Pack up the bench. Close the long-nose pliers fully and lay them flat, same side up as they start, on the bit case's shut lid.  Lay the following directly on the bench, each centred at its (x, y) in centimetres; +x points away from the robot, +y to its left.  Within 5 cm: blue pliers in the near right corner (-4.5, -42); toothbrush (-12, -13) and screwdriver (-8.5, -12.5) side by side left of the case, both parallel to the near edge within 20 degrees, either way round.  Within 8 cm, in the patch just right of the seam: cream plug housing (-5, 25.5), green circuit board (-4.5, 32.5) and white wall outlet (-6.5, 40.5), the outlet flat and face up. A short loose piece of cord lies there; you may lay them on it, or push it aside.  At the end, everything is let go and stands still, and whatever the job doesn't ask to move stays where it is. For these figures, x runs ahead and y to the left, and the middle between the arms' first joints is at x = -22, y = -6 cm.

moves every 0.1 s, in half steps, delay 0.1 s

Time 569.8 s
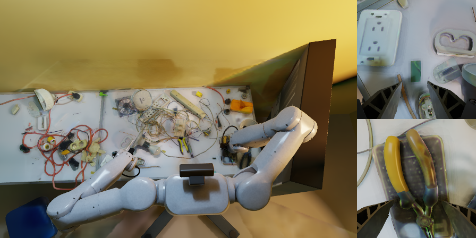C572 R570827306500600500599500485067e601690305 L419821292477597512548500588035e393715231

hold
R500476500
R500454500
R499446504500500500462
R501452504502500500462e525466461
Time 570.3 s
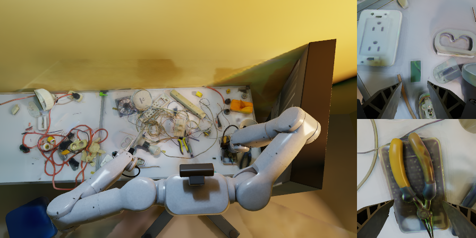C572 R570822306500600499599500486061e602686303 L419821292477597512548500588035e393715231

R501472504502502500474e522484471
R498490502500502502492
hold
hold
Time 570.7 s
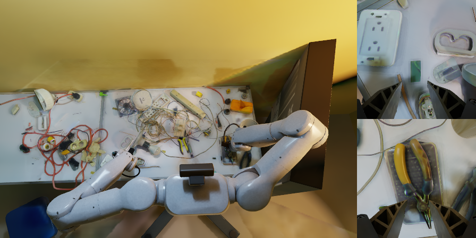C572 R570817306500600499599500485029e604683298 L419821292477597512548500588035e393715231

hold
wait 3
R495500505502498498500e493500507
R483506520503490492500e470506528
R455514534504480488500e438516556
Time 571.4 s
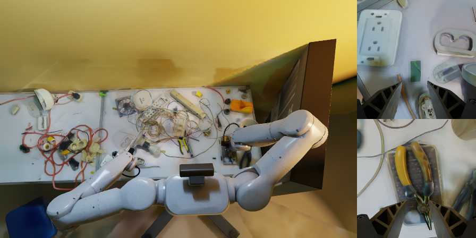C572 R569817307501600500599499486029e602683300 L419821292477597512548500588035e393715231

R416522539504470488500e409530577
R372532525503464492500e386548582
R331538494500462498500e373564576
R306536456493464505500e371574564
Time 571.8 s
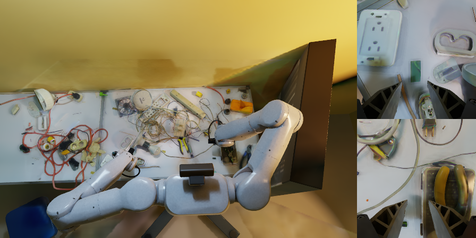C572 R551821315507600505600493505029e586689312 L419821292477597512548500588035e393715231

R308528428491468511500e381576545
R339518422491476511500e404566526
R395510436491486507500e438546514
R454506468496494503500e471522504
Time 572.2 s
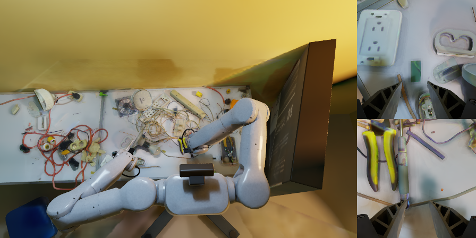C572 R517825304501600501597499523029e566701321 L419821292477597512548500588035e393715231

R489504491
hold
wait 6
R502514500
R504526501
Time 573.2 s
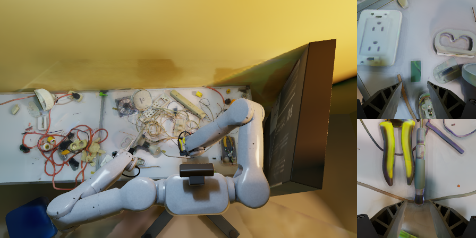C572 R514826301500600500597500524029e563704321 L419821292477597512548500588035e393715231

R504538499
R502544498
R502532498
R503516496
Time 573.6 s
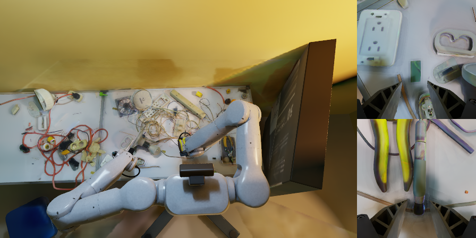C572 R514833302500600500597500524029e561708322 L419821292477597512548500588035e393715231

R500504500500502500471
R500502500500502500471
R502500500500500500484
R502500500500500500486
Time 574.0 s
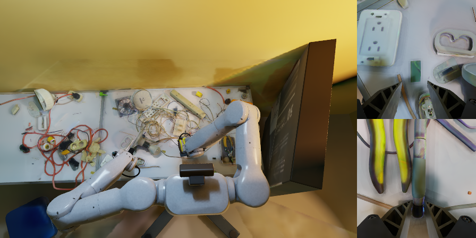C572 R514834301500600500597500524014e561710322 L419821292477597512548500588035e393715231

R502500500500500500486
R502500500500500500486
R504500484
R508500469
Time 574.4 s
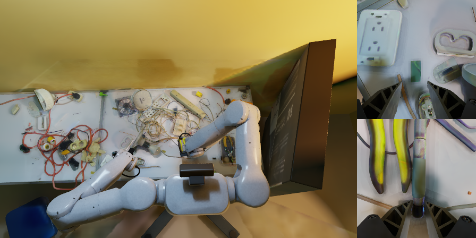C572 R514834301500600500597500523014e561710322 L419821292477597512548500588035e393715231

R513500449
R514498443
R509500459
R506484471
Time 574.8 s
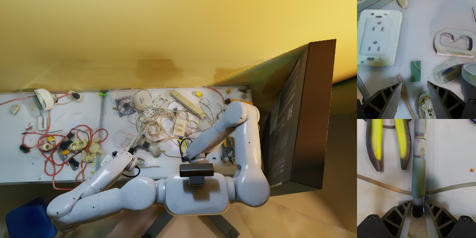C572 R516834293500600500597500523014e561711322 L419821292477597512548500588035e393715231

R507468475
R505450476
R502440486
R499460496
